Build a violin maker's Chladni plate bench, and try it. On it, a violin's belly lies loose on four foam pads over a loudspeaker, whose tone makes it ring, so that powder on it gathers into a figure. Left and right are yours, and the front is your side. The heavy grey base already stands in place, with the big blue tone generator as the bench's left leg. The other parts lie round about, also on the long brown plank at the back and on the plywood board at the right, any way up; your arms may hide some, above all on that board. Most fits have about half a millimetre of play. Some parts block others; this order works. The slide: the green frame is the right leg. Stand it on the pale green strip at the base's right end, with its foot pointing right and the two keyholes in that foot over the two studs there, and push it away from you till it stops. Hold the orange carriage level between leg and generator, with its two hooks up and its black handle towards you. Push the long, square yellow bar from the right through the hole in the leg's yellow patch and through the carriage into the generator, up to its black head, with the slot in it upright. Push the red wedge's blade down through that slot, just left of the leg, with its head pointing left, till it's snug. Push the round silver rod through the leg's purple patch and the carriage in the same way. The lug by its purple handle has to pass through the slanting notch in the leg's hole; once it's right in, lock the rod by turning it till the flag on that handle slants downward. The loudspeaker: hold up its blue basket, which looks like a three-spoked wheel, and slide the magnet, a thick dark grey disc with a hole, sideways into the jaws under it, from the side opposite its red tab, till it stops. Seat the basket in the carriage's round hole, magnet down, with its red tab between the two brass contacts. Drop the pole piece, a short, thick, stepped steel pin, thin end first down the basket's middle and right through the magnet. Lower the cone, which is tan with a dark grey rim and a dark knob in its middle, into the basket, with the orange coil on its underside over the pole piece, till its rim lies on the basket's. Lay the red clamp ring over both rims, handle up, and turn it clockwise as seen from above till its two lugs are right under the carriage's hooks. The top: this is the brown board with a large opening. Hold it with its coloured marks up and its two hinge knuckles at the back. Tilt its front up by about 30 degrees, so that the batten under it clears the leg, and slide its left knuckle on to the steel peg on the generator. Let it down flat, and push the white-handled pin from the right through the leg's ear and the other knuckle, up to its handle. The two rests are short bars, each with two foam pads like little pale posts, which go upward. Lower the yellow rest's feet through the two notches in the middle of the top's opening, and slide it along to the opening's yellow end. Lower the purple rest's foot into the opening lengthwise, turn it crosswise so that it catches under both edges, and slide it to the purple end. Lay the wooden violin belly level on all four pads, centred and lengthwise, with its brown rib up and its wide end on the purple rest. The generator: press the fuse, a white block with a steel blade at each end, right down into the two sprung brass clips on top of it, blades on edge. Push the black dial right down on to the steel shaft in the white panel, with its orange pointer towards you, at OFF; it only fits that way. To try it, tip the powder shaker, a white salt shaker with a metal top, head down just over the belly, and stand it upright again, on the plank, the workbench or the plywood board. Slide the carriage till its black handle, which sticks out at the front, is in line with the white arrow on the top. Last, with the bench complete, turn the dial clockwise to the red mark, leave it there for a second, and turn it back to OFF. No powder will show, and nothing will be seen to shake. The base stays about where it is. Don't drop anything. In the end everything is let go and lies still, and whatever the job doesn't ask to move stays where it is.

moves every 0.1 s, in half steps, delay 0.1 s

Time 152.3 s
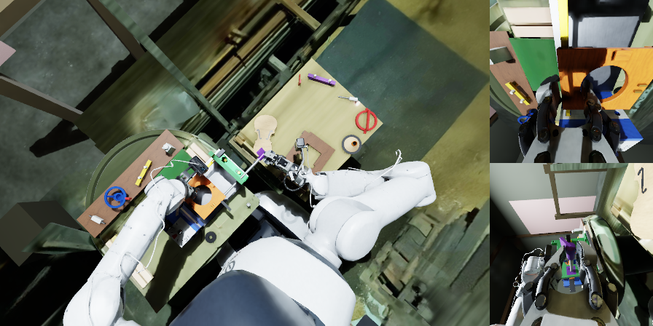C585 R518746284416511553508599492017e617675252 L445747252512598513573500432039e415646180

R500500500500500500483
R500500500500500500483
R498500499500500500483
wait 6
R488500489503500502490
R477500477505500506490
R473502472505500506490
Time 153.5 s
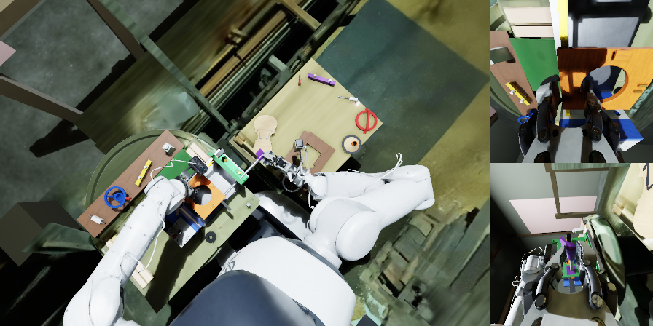C585 R515746282416508553506600494018e617678248 L445747252512598513573500432039e415646180

R474500475505502506490
R474500475505502506490e492538444
R474500475507500508490e489538442
R474500478507502508490
R474502478507502508490
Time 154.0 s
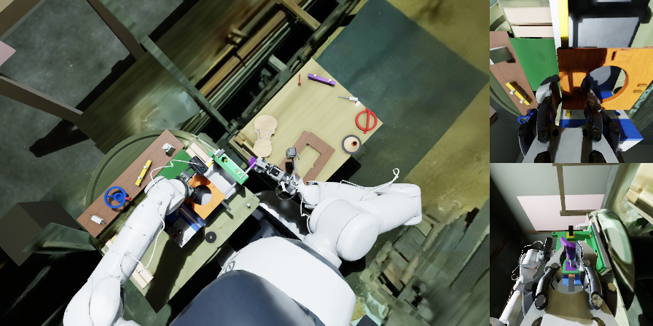C585 R509746275416501555501600500018e615686237 L445747252512598513573500432039e415646180

R481500483
R477500477503496502490
R478500476503496502490
R480500480502498504490
R490502490
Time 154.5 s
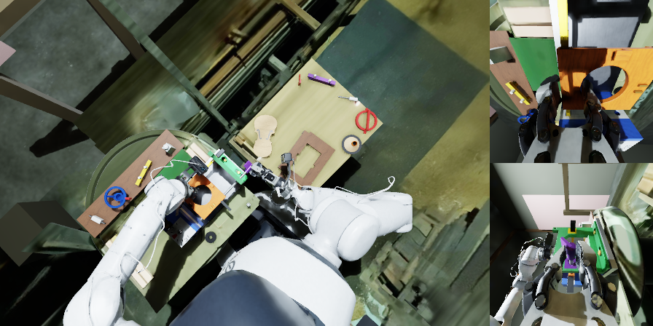C585 R504746271416496554497600503018e612691231 L445747252511598513573500432039e415646180

R493502492e495508481
R492500491e494508478
R490500490
R488502489
R487502485
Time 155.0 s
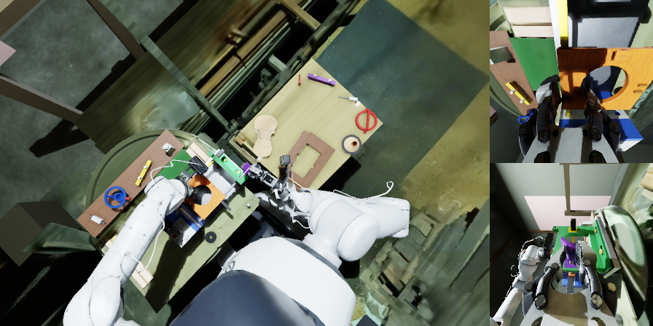C585 R503746270417495556496600503018e611693228 L445747252511598513573500432039e415646180

R487500485
R488500489
R492502491
R492502491
R492500491
R492500491
R492502491
R492502491
R492500491
R492500491
R492502491
R492502491
R492500491
R492500491
R496500499
R499500504500500500490
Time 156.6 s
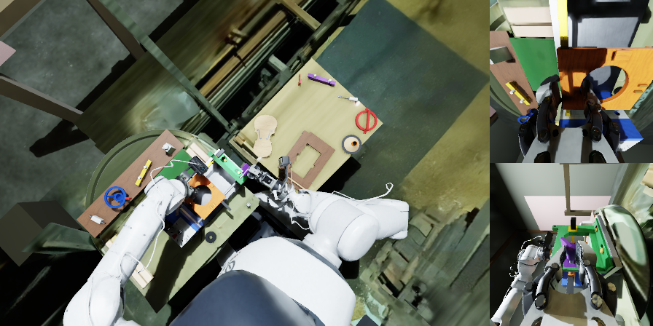C585 R502746269417495556496600503018e610693227 L445747252511598513573500432039e415646180

R501500508
R498500503
R494500495
R494500495
R490500493
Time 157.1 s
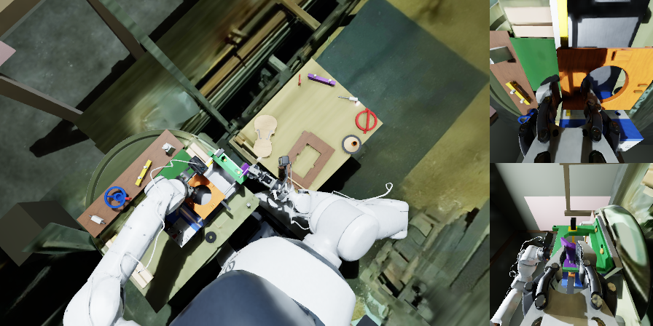C585 R502746269417495556496600503018e610693226 L445747252511598513574501432039e415646180

R488500489
R488500489
R488500489e497504488
R488500489e496504489
R490500487
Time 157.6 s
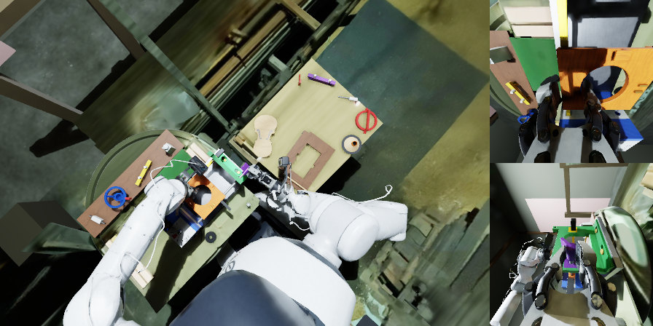C585 R502746270419495558496600503018e609694225 L445747252511598513574501432039e415646180

R490500487
R490500487
R490500487
R490500487
R490500487
R490500487
R490500487
R490500487
R490500487
R490500487
R495500496505498504490
R499500504508498509490
R501500508508500509490
R502502507505502504490
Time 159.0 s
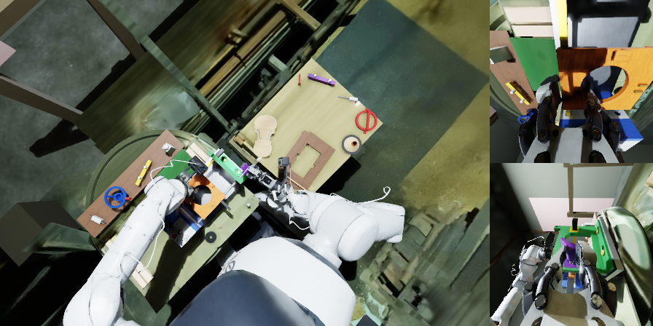C585 R502746270418490557493600506018e608696223 L445747252511598513574501432039e415646180

R499502502
R495500496
R495500496
R492502494
R488502489
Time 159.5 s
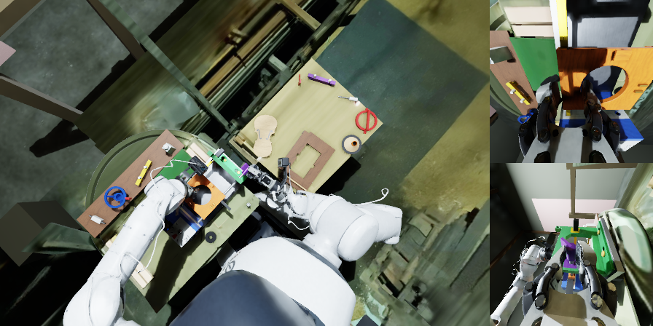C585 R501746270420488559491599508018e607697222 L445747252511598513574501432039e415646180

R488502489
R490502490
R490502490
R490502490
R490502490
R492502491
R492502491
R492502491
R492502491
R492502491
R492502491
R492502491
R492502491
R492502491
R487502488500496497490
R483502482496498495490
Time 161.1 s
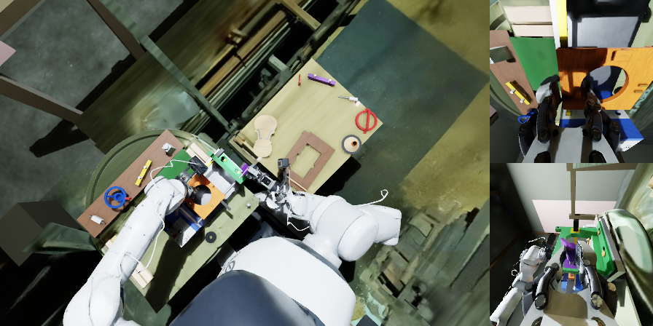C585 R501746269420488559491599508018e607697221 L445747252511599513574501432039e415646180

R480502480493498492490
R478502476493496492490
R476500472493494492490
R474502468493494492490
R477500470495494496490
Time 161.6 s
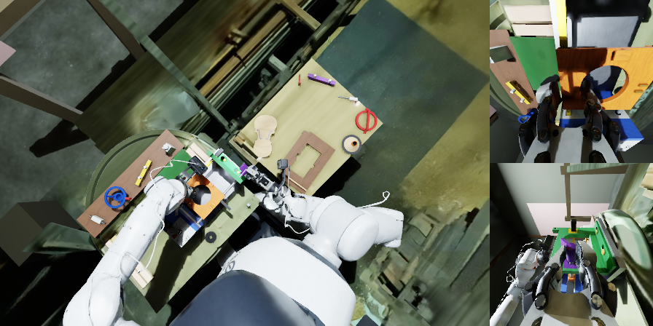C585 R499746268422496562497600503018e607696220 L445747252511599513574501432039e415646180

R489500484
R498500493
R498500493
R498500493
R498500493
R498500493
R498500493
R498500493
R498500493
R498500493
R498500493
R498500493
R496502495490500487490 L500500500500500500516
R495502496478500476490 L500500500500500500516
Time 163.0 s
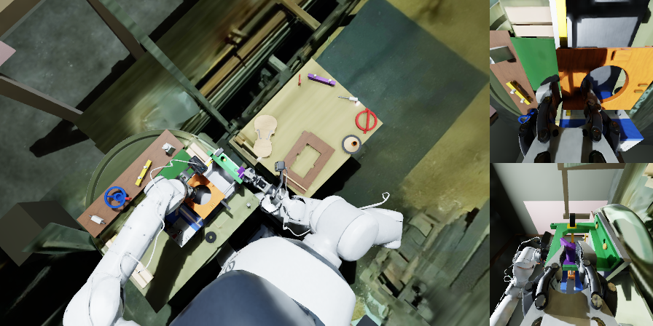C585 R497746266421499561500600500018e608695219 L445747252511598513574501432040e415646180

R498502496475498471490 L501500498500500500513
R498500496476496472490 L492500501
R499500494477490477517 L486470499
R499498494478482483517 L484440495
R501496498487488490513 L484450498
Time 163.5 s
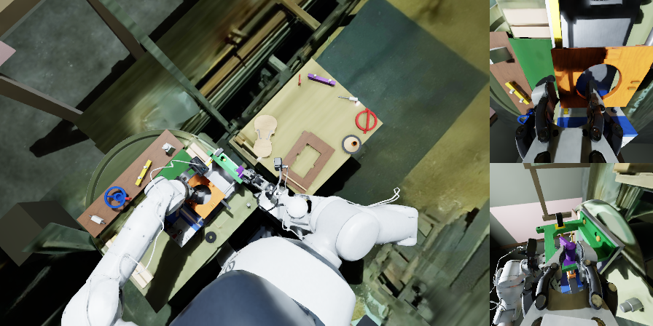C585 R497747265422533553524594477031e615687224 L447742251513598512573499432054e414644178

R503494500486484495500e517474531 L480450500
R506498499480476493500 L479438494
R505494504489484494500 L479448501e487482478
R502498511490496490500 L463456499503494502489e483490472
R497506508483498482500 L449454491502488501489
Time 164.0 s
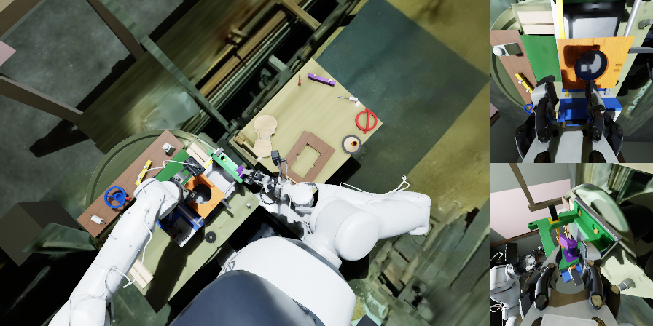C585 R497747265418543538533589470033e618682233 L444731250512598513573499432052e411638174

R494498511488498486500 L448456493500488503493
R492496514490500487500 L441466495502486504500
R495504514487502485500 L429472491500482503500
R492502517487502485500 L416472489500478503500
R495498514493500490500 L438480496500484503500
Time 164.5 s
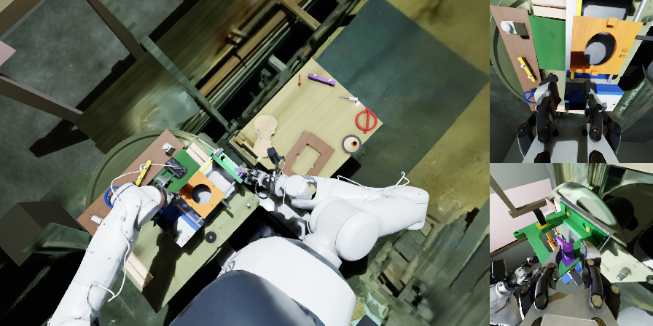C585 R496749265427562528548576456033e616684236 L431723246511598513582499442044e407635166

R495496514493500490500 L438486493500484503500e489506474
R497506510487502485500 L427488490500482503500e487510470
R492502514487502485500e478532499 L412492486500476503500
R493498512493502492500 L439494491500484503500
R495496514493502492500 L439504491500484503500
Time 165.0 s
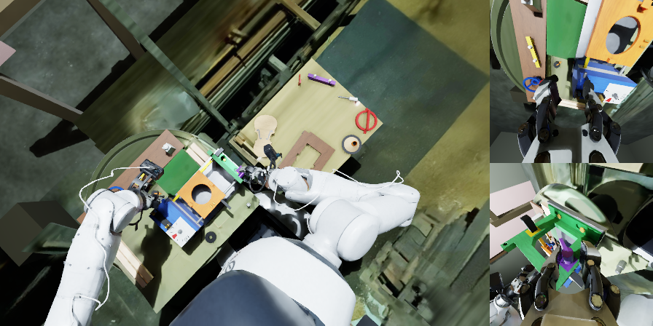C585 R495750266434572521556565449033e612689238 L417720244508599515588499453044e405636160

R501504508487502485500 L428512488499482502500
R496500512487502485500 L415518483499478502500
R493498512494502491500 L440512487499484502500
R496500512493502490500e482508537 L444520488499484502500
R502506504487502485500e479510544 L434530488499482502500
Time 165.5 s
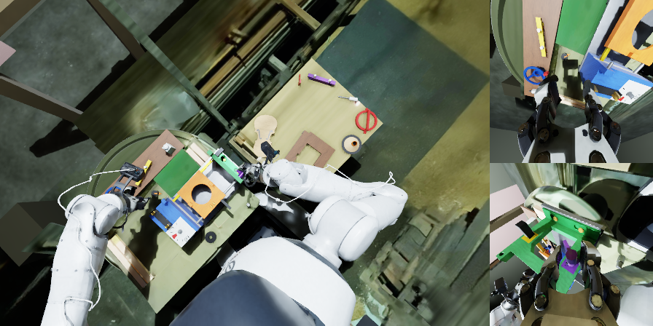C585 R495751266444582512563551441033e607695239 L404724242507599515594499465044e404638158

R503506510488500483500 L422538483498480503500
R498504509493500490500 L442524486499486504500e496526492
R498500509491502488500e479508534 L447528487500486503500e498528493
R503502502485502483500e475504546 L441538488500484500500
R504502508488500483500 L428546483498482503500
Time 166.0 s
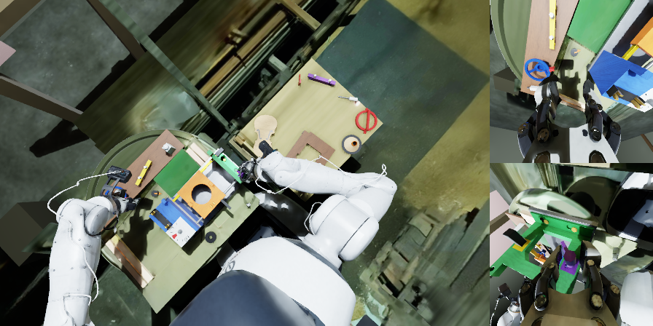C585 R496752265455589503568536437033e602698246 L392731239505599515597499475044e404643158

R501502508493500490500 L451530488498486503500
R504490508495500494500e497478550 L454532488499488502500
R509482504495502494500e506462562 L447538487499486502500
R513480510499500492500 L443540482498484503500
R508482506 L452532486498488503500
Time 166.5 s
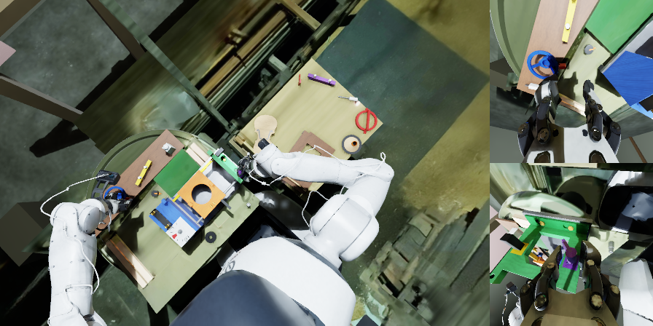C585 R497749265463593495571524434033e599694258 L380741237503599514599499488044e405649160

R504488505e503464542 L467520490499492502500
R506484505e508450552 L479508494
R514480505 L486500495
R509480504 L490498497
R508482506e505458534 L488498496
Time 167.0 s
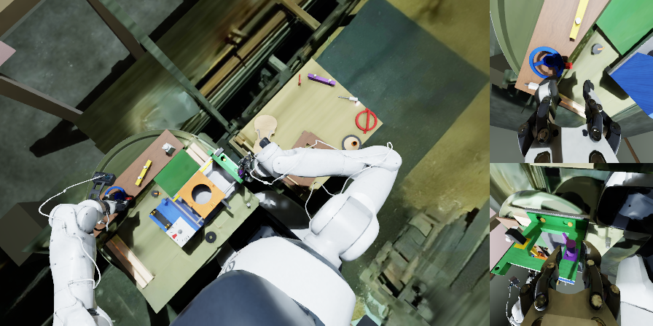C585 R499745265464593495572524435033e601686266 L377744236503599514600498490044e406651162

R508486506e504452538 L488498496
R510488507 L488498496
R506488502 L488498496
R505486504 L488498496
R506490505e500468523 L491500496
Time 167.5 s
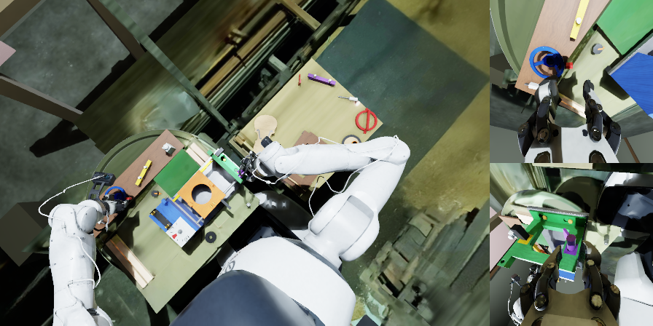C585 R500742265464593495572524435033e602680271 L377744236503599514600499491044e406651162

R505496506e500472520 L494500498
R504500505 L494500498
L495498496
L497500498
hold
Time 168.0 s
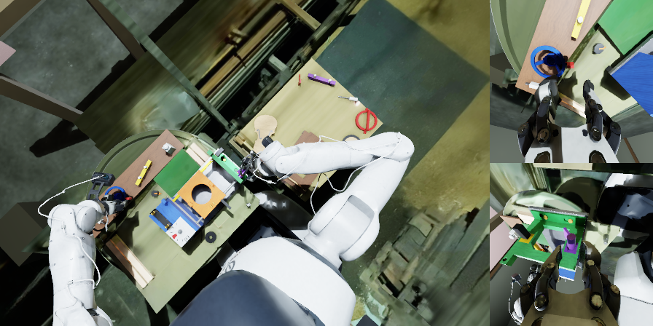C585 R500741266464593495572525435033e602675273 L376744236502599514600499491044e406651162

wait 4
R518502529512498491500
R534504554522494484500
R530502546518496489500
R530504546518496489500e501458518
R537506553524494485500e499456522
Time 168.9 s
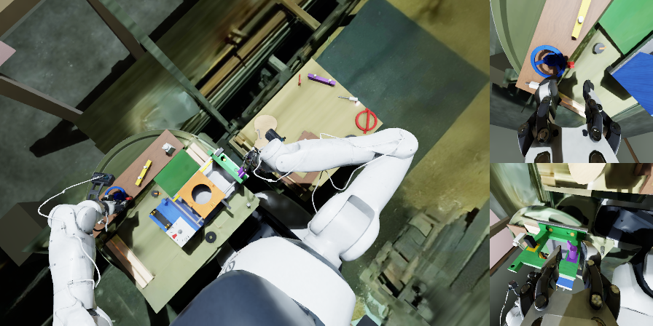C585 R506741274471596506575526440033e602671275 L376744236502599514600499491044e406651162

R532504544520494487500
R532506544520496487500
R539508555525494484500
R533508543520494487500
R533510543520496487500
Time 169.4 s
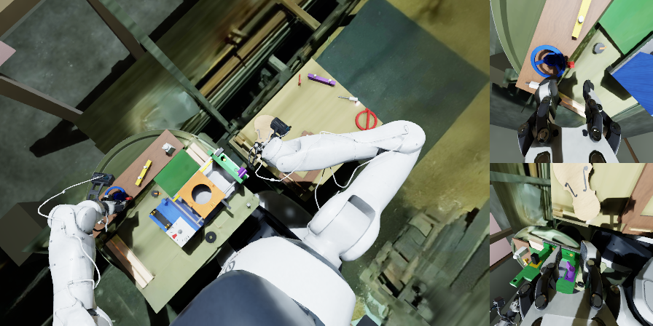C585 R514742288482595525581529449033e602664278 L376744236502599514600499491044e406651162

R540512550522494484500
R534512541518496486500e498482506
R536514542518496486500
R537512553524494485500
R532512544520496487500
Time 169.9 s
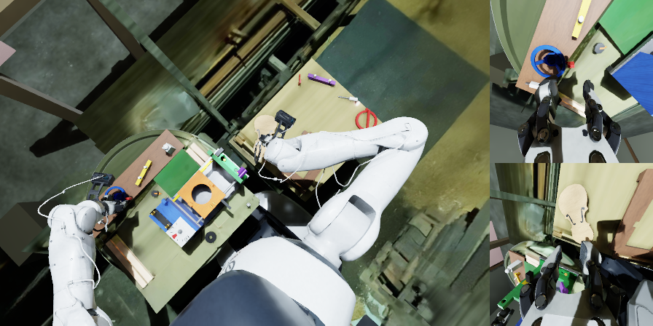C585 R523745300491590543587528459033e602661280 L376744236502599514600499491044e406651162

R534516541518496486500
R540520550522494484500
R535520539518496486500
R535522537517496488500
R538524546521494486500
